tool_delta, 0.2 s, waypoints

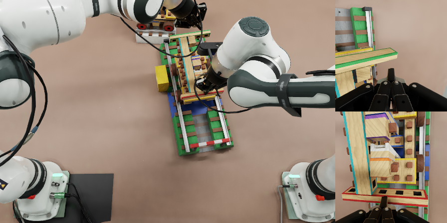R 132 811 383, -19 98 -1, 97 19 16, 0. L 111 737 611, 55 83 7, 82 -55 13, 0. Camera 1035, -1 94 35, 100 1 0

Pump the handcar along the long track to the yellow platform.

R513500517503498499500 L509502491502502499501
